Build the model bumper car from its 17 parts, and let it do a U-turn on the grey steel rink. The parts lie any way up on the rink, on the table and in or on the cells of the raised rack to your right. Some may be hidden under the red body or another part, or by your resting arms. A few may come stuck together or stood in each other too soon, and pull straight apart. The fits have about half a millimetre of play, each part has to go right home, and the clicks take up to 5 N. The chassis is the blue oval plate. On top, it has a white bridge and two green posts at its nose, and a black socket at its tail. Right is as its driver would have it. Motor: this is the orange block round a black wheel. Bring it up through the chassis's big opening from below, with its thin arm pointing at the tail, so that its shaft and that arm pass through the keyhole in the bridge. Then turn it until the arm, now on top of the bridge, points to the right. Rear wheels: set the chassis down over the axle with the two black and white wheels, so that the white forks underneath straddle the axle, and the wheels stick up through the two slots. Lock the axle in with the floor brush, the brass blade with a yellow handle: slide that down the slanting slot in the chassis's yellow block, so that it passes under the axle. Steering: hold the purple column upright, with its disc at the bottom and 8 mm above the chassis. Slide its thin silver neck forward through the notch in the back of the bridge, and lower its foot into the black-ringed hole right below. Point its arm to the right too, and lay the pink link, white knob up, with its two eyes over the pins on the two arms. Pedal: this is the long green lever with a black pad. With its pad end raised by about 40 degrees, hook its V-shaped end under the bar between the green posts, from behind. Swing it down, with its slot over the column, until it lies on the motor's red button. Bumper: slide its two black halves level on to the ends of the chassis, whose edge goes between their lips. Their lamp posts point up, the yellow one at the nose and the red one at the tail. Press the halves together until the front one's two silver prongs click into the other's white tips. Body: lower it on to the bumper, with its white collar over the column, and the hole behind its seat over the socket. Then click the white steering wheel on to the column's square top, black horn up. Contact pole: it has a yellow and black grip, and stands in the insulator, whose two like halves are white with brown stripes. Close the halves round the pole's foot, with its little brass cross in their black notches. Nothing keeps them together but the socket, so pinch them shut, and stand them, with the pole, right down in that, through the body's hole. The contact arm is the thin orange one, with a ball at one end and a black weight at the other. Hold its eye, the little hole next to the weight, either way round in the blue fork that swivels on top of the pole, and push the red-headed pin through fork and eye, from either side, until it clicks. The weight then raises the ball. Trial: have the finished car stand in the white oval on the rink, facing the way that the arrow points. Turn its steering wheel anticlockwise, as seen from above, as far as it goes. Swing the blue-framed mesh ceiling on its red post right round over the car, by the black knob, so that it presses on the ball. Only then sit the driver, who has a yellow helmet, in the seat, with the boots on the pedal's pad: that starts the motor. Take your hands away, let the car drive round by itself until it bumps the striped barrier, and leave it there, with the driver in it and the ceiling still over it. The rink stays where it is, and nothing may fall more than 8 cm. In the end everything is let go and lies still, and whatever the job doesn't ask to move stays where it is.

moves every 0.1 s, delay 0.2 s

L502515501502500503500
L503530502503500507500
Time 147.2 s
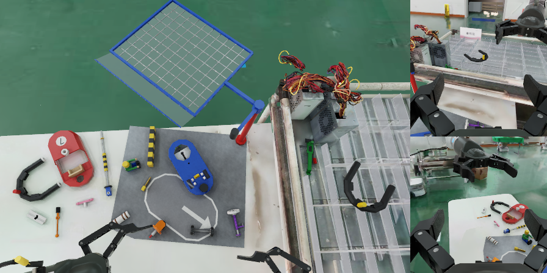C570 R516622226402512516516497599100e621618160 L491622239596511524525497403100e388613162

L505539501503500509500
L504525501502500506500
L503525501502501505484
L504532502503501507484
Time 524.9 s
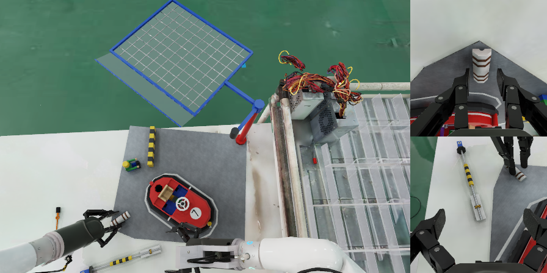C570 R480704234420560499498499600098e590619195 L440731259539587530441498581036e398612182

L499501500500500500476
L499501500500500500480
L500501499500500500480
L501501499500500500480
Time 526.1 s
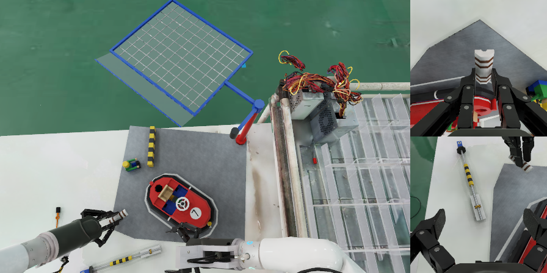C570 R480704234420560499498499600098e590619195 L440722259540586531440498580021e394607180

L498501499
L498500499
L498500499
L498501499
L498501499
L498500500
L498500500
L498500500
L498501499
R501499500496504501500 L509499490499504501490
R503497500493509502500 L521497480499508501490
R505497501493510502500 L526495477500510501490
R506498502494510503500 L523496477500510501490
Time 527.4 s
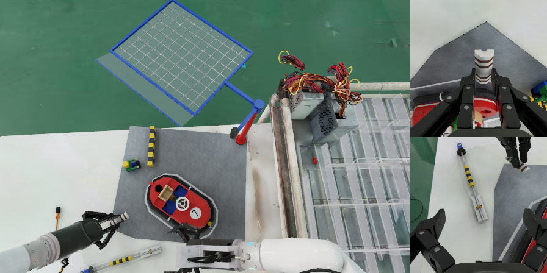C570 R480703234419559501504504600098e592619194 L445722255541587528445499584021e394606179

R505498501493511503500 L524496477500510500490
R505498501493510503500 L524496478500509500490
R505497502493510503500 L524496477500509500490
R505498501493510503500 L523496479500510500490
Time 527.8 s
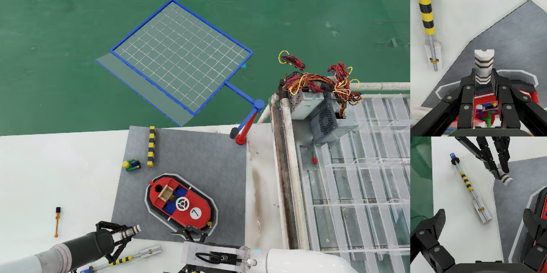C570 R482702233417555507518515597098e598620188 L455720245544587522457499590021e392605178

R504497501494508503500 L521496482500508500490
R504499502496506502500 L515498486500506500490
R503498503496507502500 L513499488500505500490
R503497501494507503500 L510500490500504500490
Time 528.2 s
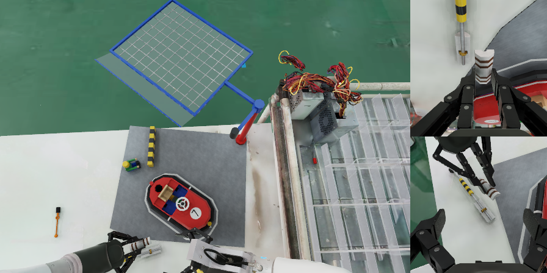C570 R483701233416553511528524593098e602622184 L463719237547587517467500594021e392604178

R504498501495506503500 L511500491500504500490
R503499502496505502500 L509500493501504500490
R502499501497505501500 L508500494501503500490
R501499501498503501500 L504501497
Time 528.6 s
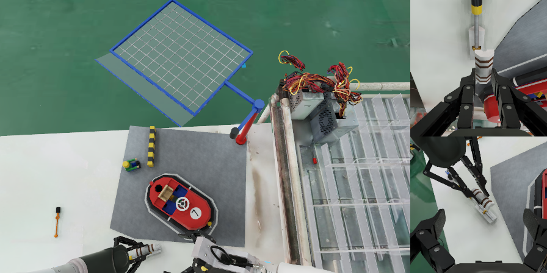C570 R484700233415551515534532588098e605622181 L467719234547587514472499596021e392604178

R502502500 L501504498
L500507499
L500509499
L500508499
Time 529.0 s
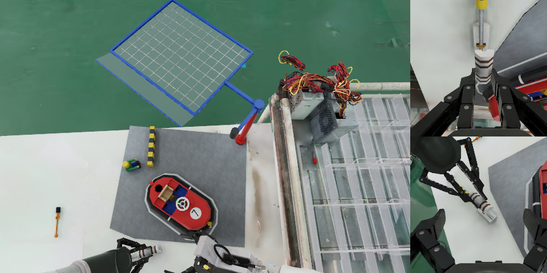C570 R485700234415550516537534587098e606622180 L468720233548587514473499596021e392605178

L501504499
L501502499
hold
hold
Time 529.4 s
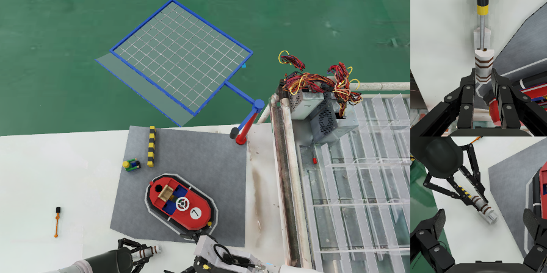C570 R485700234415550516536534587098e605622180 L468721233547587515473499596021e393606178

hold
L501504499
L501507499500501500490
L500505500
L501504500
L502505500
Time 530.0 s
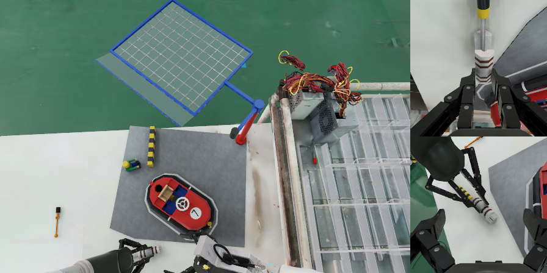C570 R485700234415550516536534587098e605622180 L468724232547587514474499596021e393607178

L501504500
L501504501
L502505501
L502504500500501500490
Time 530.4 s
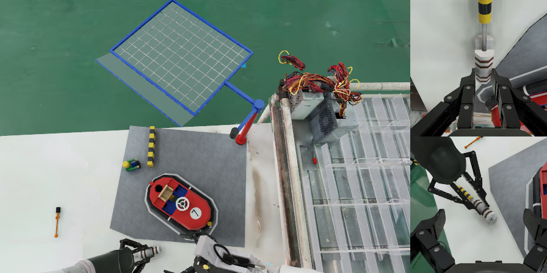C570 R485700234415550516536534587098e605622180 L468725232547587514474499597021e394608179

hold
hold
hold
hold
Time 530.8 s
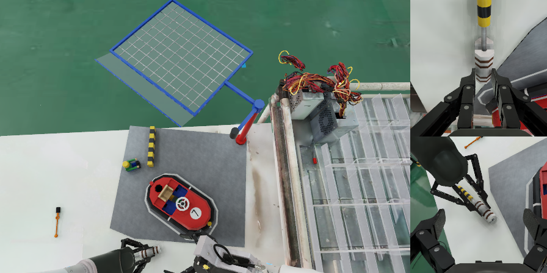C570 R485700234415550516536534587098e605622180 L468727232547587514475499597021e395609179

L501501501
L501504501
L501505501500499499490
L502505500
L501503500
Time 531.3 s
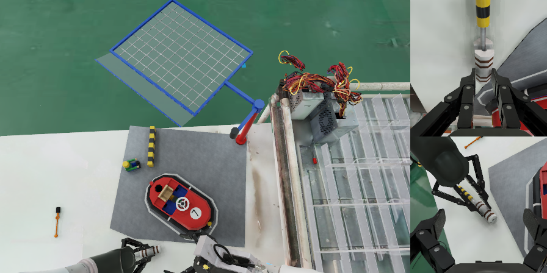C570 R485700234415550516536534587098e605622180 L469728232548587514475499597021e395610179

hold
hold
hold
L500500501500500500514
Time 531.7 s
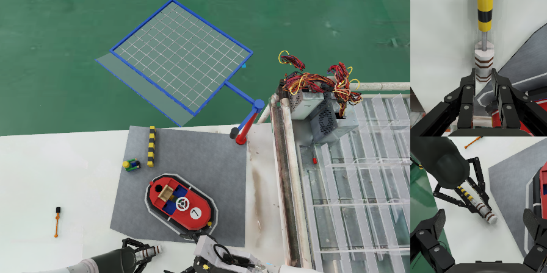C570 R485700234415550516536534587098e605622180 L469728232548587514474499597021e395610179

L500500501500500500508
L500500500500500500506
hold
hold
hold
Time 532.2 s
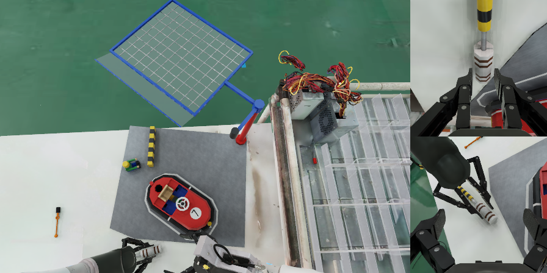C570 R485700234415550516536534587098e605622181 L469729233548587514474499597029e395610179

R504498514500502500500 L498496499
R508497529500505500500 L496492499
R509495538501507500500 L493489499
R505496524501504501500 L495493499
R506496524501504501500 L494490498
R508496530500505501500 L492485497
